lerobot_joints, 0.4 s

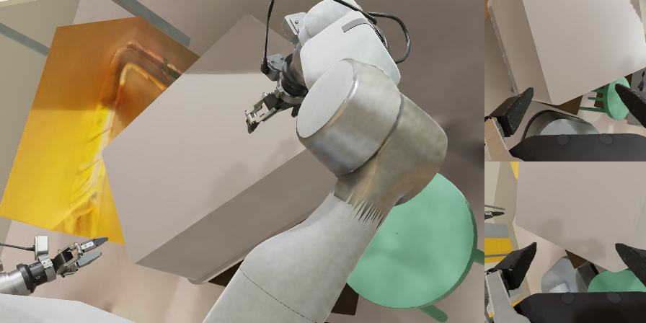R joints 22 70 -94 62 107 -39 -44, 465 75 -124, -31 68 -66, 58 -42 -70, 100. L joints 156 -47 -80 -110 -94 27 24, 158 462 -131, 56 -32 -76, 36 -74 57, 100. Camera 198 -528 710, 17 61 -78, 23 -79 -57
{"right_j1.pos": 22.2, "right_j2.pos": 69.7, "right_j3.pos": -94.0, "right_j4.pos": 62.4, "right_j5.pos": 106.8, "right_j6.pos": -38.7, "right_j7.pos": -44.2, "right_grip.pos": 100, "left_j1.pos": 155.9, "left_j2.pos": -47.1, "left_j3.pos": -79.8, "left_j4.pos": -110.2, "left_j5.pos": -93.5, "left_j6.pos": 26.9, "left_j7.pos": 24.3, "left_grip.pos": 100}

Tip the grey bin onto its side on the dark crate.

{"right_j1.pos": 23.9, "right_j2.pos": 71.9, "right_j3.pos": -98.8, "right_j4.pos": 61.7, "right_j5.pos": 110.3, "right_j6.pos": -36.7, "right_j7.pos": -45.2, "right_grip.pos": 100, "left_j1.pos": 156.0, "left_j2.pos": -46.9, "left_j3.pos": -79.6, "left_j4.pos": -109.6, "left_j5.pos": -93.5, "left_j6.pos": 27.1, "left_j7.pos": 24.8, "left_grip.pos": 100}
